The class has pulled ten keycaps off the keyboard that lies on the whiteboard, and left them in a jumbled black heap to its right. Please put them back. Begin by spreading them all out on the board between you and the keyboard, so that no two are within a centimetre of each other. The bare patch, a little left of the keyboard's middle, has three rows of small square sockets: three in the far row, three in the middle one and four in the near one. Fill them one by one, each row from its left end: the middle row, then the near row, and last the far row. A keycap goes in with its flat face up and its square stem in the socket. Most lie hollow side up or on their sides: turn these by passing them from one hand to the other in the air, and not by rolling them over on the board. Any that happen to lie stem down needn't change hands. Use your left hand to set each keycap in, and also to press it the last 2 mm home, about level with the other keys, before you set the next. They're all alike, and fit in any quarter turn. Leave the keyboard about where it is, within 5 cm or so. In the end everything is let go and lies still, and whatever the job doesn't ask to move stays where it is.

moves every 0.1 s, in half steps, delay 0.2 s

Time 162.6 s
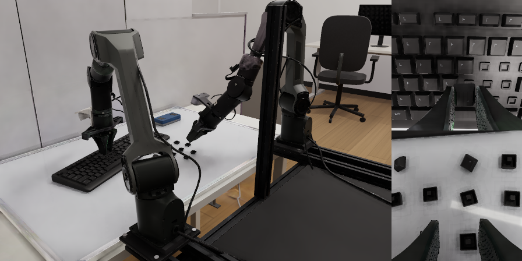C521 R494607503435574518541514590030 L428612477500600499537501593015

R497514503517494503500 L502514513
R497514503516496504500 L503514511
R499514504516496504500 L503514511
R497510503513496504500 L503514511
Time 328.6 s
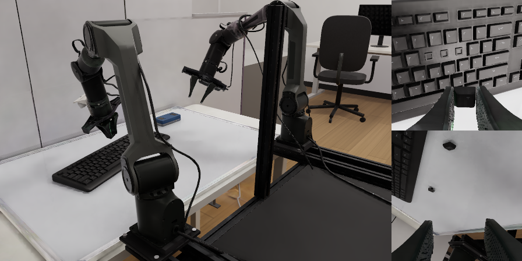C521 R502583523463579451592540495039 L431603486513596526541471586016

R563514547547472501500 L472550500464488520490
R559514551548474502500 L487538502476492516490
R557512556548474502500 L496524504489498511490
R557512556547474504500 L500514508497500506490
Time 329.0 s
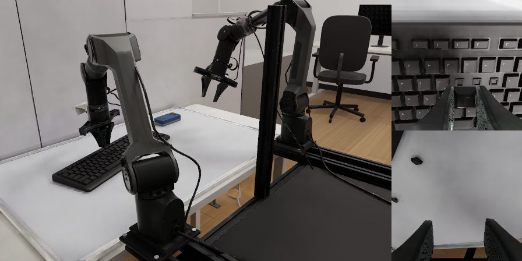C521 R514584530470589464591538518039 L426611484502600505536495593016

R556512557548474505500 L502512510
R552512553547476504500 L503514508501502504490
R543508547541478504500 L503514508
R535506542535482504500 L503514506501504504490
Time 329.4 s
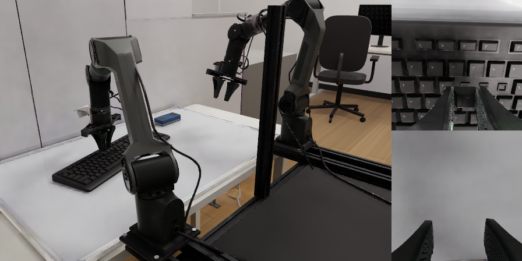C521 R524586538473595482586532539039 L426612484500600501536500593016

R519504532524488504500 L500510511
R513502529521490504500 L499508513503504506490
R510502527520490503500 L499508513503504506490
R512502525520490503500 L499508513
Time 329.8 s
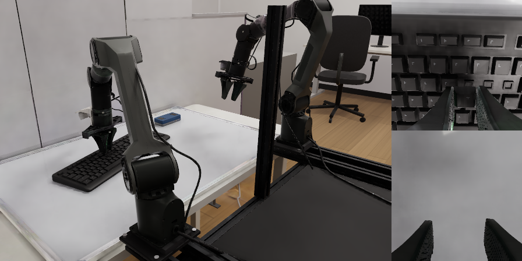C521 R531586543473596494582526551039 L427614482500600499536501593016

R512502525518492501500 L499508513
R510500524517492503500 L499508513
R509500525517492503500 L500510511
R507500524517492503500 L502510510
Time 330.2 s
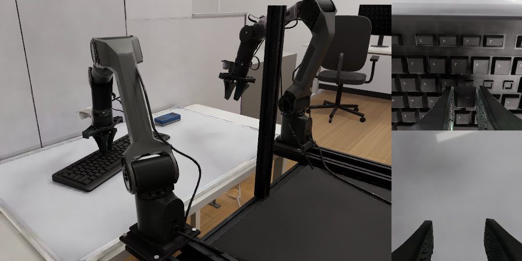C521 R533587545474596500580522556039 L427614483499600499537502593016

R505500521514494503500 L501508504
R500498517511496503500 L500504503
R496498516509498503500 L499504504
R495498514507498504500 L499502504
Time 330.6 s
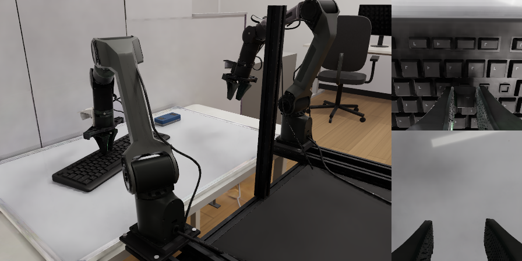C521 R535587547473596504578519560039 L427615484498600500538501593016

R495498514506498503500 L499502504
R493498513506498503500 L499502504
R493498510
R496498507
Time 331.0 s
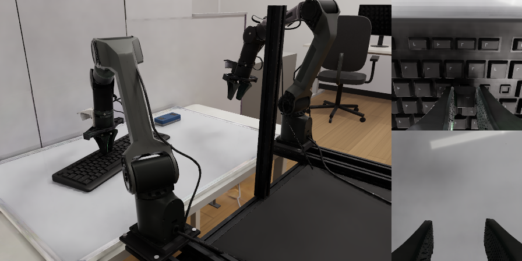C521 R535587548473596505577519561039 L427615484498600500538501593016

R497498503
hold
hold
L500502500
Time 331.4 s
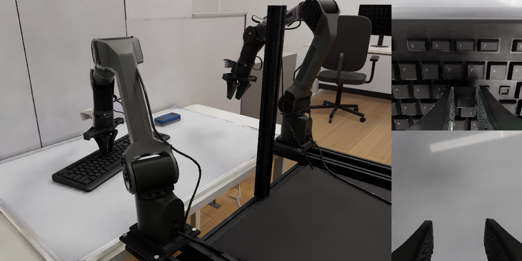C521 R535587549472596506577518562039 L427615484497600500538501593016

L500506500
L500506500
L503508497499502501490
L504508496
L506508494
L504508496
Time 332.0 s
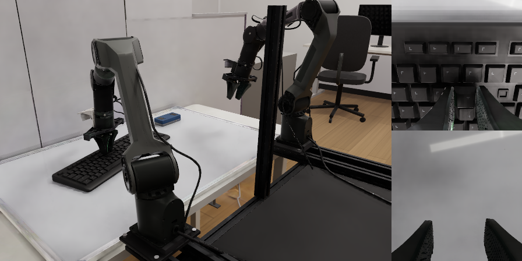C521 R535587549472596506577518562039 L426616484497600501538501592016

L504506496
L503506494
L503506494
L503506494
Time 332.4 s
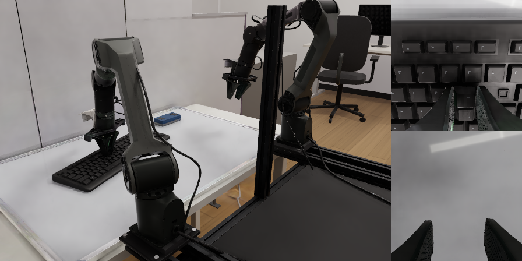C521 R535586549472596507577518562039 L427616484496600501539501592016

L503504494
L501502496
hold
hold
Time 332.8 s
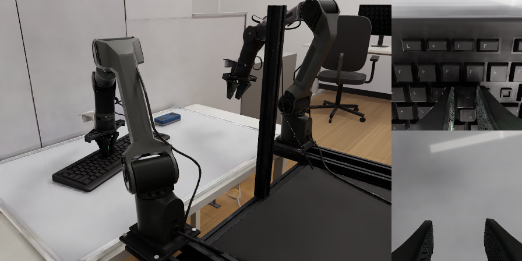C521 R535586549472596507577518562039 L427617484497600500539501592016

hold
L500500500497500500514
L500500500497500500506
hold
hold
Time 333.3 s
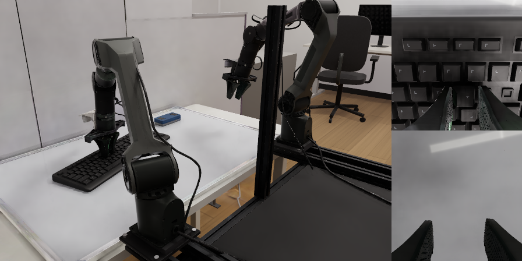C521 R535586549472596507577518562039 L427617484496600500539502592021

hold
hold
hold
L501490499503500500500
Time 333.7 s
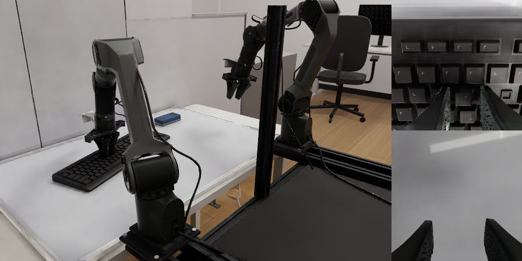C521 R535586549472596507577518562039 L427617484496600500539502592021

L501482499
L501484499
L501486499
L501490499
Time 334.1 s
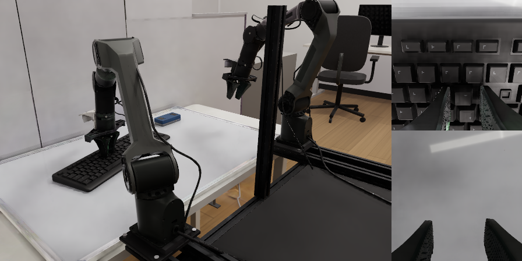C521 R535586549472596507577518562039 L427617484496600500539502592021

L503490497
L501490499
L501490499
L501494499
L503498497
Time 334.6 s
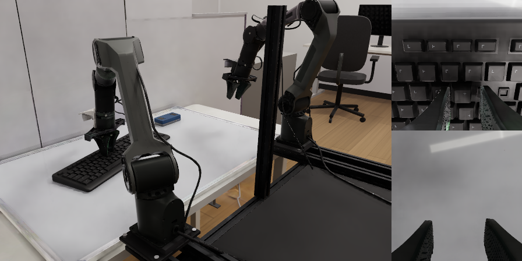C521 R535586549472596507577518562039 L427616484496600500539501592021

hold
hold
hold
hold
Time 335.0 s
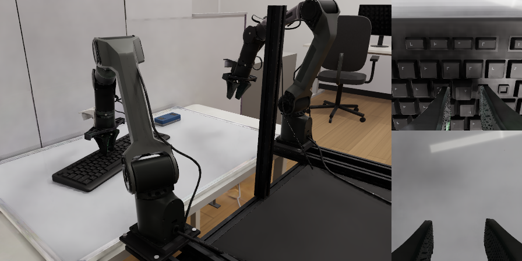C521 R535586549472596507577518562039 L427615484496600501539501592021

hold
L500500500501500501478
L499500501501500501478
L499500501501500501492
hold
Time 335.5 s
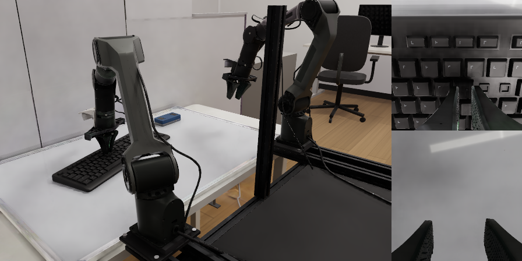C521 R535586549472596507577518562039 L427615483496600500539501592004

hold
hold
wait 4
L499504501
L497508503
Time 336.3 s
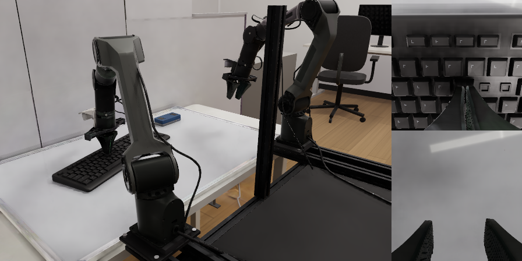C521 R535586549472596507577518562039 L427615483496600500539501592000

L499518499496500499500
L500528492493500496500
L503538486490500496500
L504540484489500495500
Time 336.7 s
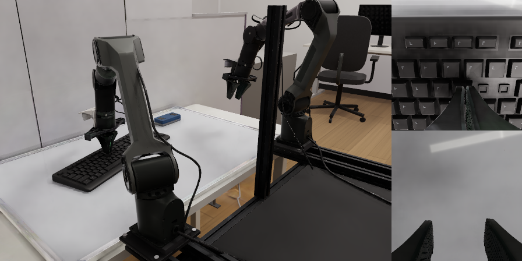C521 R535586549472596507577518562039 L427616484496600501539501592000

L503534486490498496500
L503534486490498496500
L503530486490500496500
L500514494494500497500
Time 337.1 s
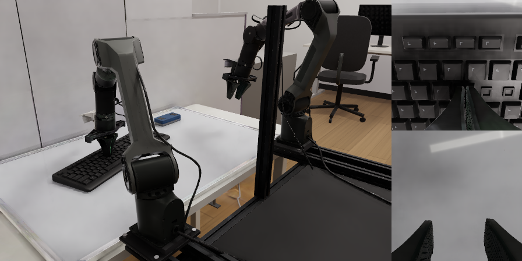C521 R535586549472596507577518562039 L427617483496600500539502592000

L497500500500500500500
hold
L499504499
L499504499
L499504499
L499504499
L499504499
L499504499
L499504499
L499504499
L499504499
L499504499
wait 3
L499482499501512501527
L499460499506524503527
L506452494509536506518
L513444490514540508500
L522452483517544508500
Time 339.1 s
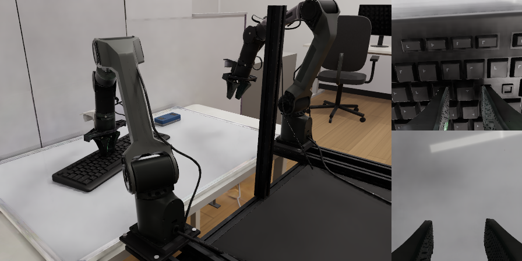C521 R535586549472596507577518562039 L427616483496600500546502589025

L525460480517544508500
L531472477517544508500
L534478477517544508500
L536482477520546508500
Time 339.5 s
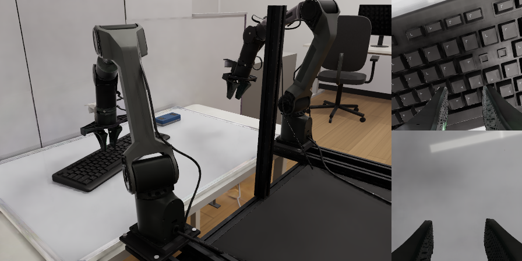C521 R535586549472596507577518562039 L429610480494599508565498576026

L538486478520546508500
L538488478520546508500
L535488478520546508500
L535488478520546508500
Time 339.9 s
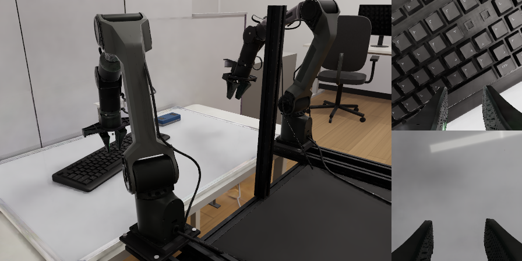C521 R535586549472596507577518562039 L435609476494598517582495557026

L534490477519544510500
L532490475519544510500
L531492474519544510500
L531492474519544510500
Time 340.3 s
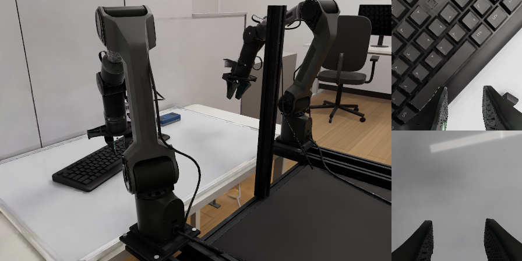C521 R535586549472596507577518562039 L441609473498596527594493532026

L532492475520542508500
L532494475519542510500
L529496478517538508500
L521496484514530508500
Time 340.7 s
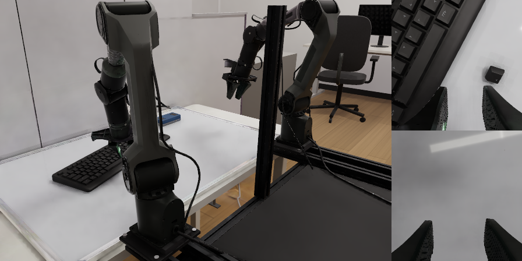C521 R535586549472596507577518562039 L448609469503594535600494507026

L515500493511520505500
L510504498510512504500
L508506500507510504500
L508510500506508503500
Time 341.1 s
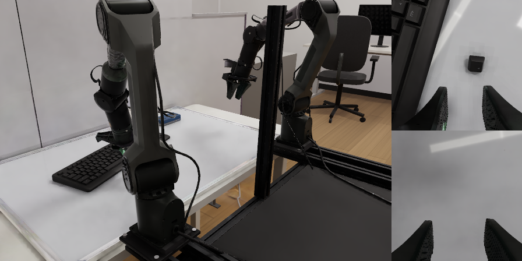C521 R535586549472596507577518562039 L452609467507591540599497489026

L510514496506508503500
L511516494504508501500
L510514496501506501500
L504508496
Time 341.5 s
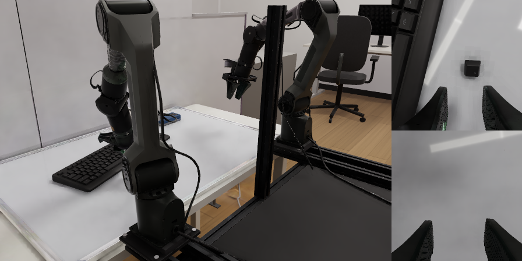C521 R535586549472596507577518562039 L453610468508590544599499483026

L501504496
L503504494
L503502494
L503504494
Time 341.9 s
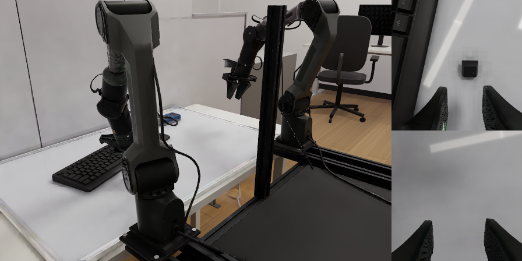C521 R535586549472596507577518562039 L454611468509589544598500481026

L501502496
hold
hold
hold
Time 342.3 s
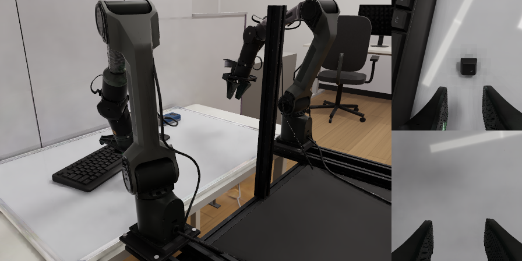C521 R535586549472596507577518562039 L454612467509590544598499482026

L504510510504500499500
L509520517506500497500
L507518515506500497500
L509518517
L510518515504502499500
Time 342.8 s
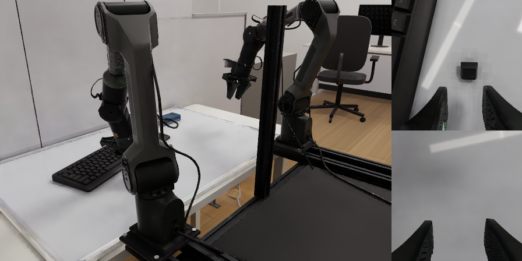C521 R535586549472596507577518562039 L454613469509589545598499483026

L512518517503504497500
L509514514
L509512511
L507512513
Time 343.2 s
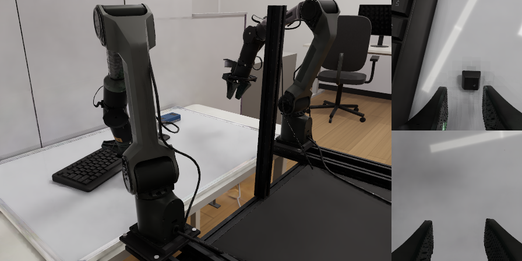C521 R535586549472596507577518562039 L454616471509588547598499483026

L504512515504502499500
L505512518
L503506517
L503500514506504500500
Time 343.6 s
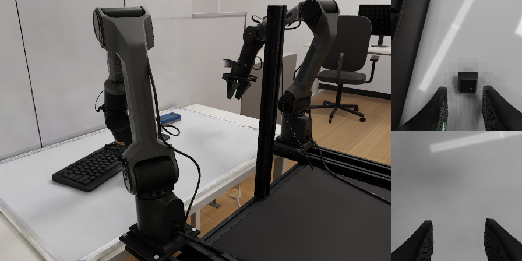C521 R535586549472596507577518562039 L455619471510588546598497483026

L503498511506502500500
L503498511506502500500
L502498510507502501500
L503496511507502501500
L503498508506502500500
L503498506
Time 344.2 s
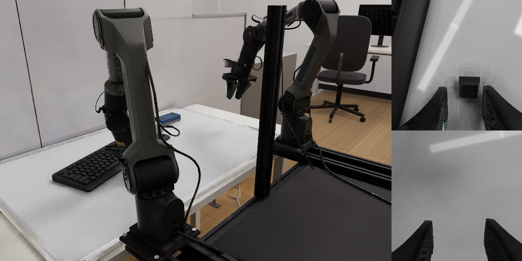C521 R535586549472596507577518562039 L455620472511588545598497483026

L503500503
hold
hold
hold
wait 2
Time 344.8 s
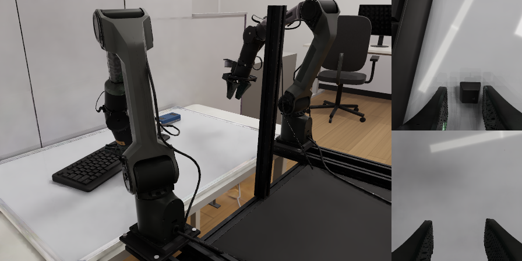C521 R535586549472596507577518562039 L456619473511588546598497482026

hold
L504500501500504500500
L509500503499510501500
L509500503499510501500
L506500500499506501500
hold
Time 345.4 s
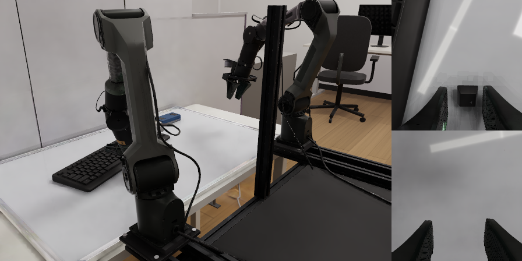C521 R535586549472596507577518562039 L456619473512588546598497480026

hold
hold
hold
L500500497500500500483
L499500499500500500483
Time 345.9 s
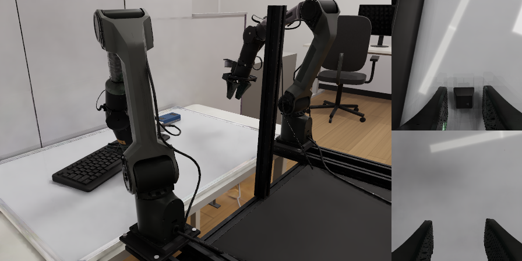C521 R535586549472596507577518562039 L457619474513588545597497478026

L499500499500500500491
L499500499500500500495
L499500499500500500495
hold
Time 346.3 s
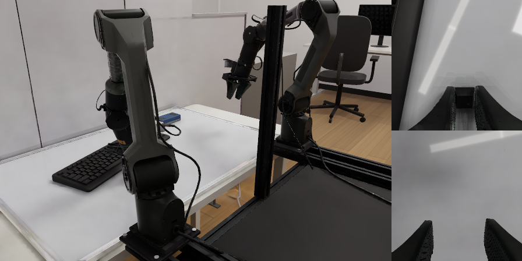C521 R535586549472596507577518562039 L457619474513588545597497478014

L499466499500500500505
L499430499
L497436500
L496462501
L499484501
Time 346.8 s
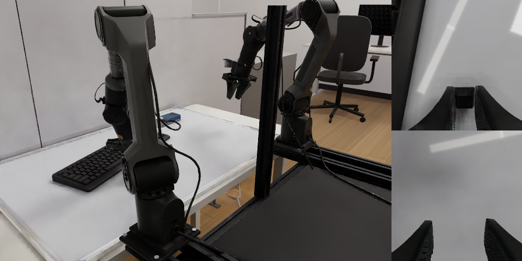C521 R535586549472596507577518562039 L457614473514588545597497477014

L497490503
L497490506
L497490506
L497492506
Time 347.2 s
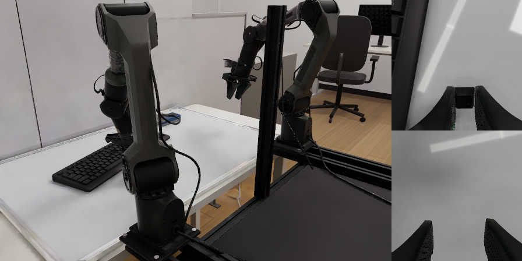C521 R535586549472596507577518562039 L457612473514589544597496477014

L499494504
L499498501
L499500501
hold
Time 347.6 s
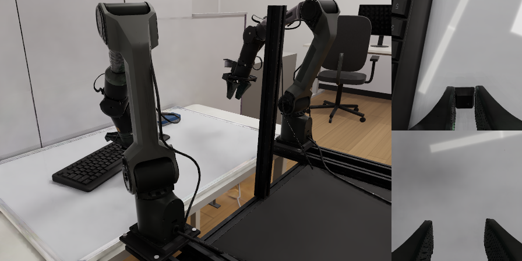C521 R535586549472596507577518562039 L457611473513588545597497478014

hold
L486498509496486499500
L475496517491472494500
L464496523486458492500
L461500523483454492500
L461506520481454490500
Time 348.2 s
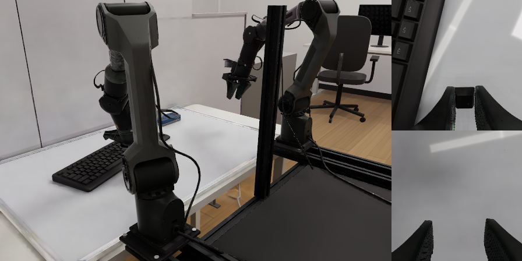C521 R535586549472596507577518562039 L455609475511589545599495486014

L462508519481456490500
L463508518480456489500
L465508516480454489500
L465506516480454489500
